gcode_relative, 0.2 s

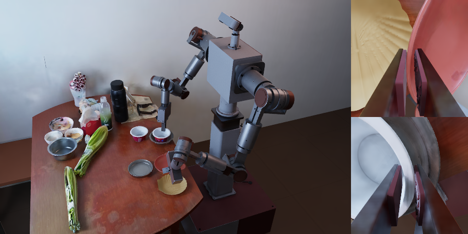R 358 -154 63, 12 17 -98, -55 -81 -21, 10. L 449 249 77, -5 -57 -82, -8 -82 57, 6. Camera 870 1474 1318, -28 -78 -56, -94 34 0

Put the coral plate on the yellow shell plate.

T1 G91 G1 X0.1 Y0.1 Z-2.3 A0.0 B0.0 C0.0 S0.0
T2 G91 G1 X6.0 Y49.6 Z6.8 A0.0 B0.2 C0.1 S0.0
